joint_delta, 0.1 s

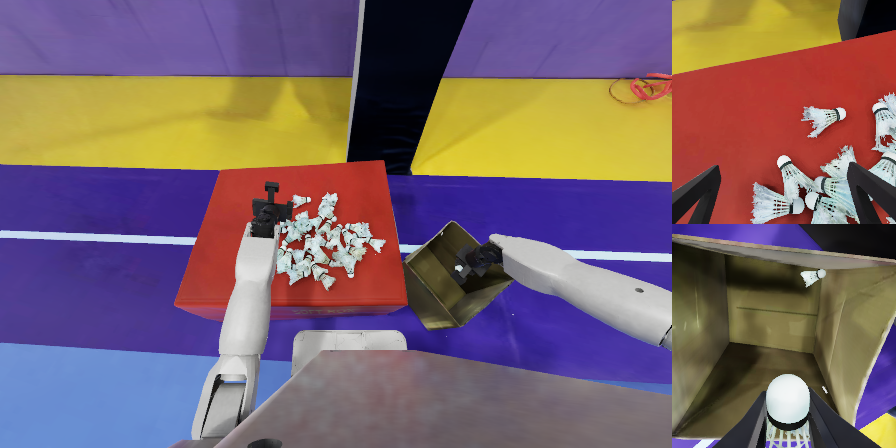R joints -24 -65 68 90 37 9 50, 398 -413 95, 2 1 -100, 74 67 2, 26. L joints -5 9 -1 -95 -1 37 1, 608 286 215, 80 7 -60, -3 -99 -16, 89. Torso joints -395. Base. Camera 161 59 937, 45 0 -90, 0 -100 0

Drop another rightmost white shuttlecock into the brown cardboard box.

R509497499483475493494499 L500500500500500500500501 B500500500
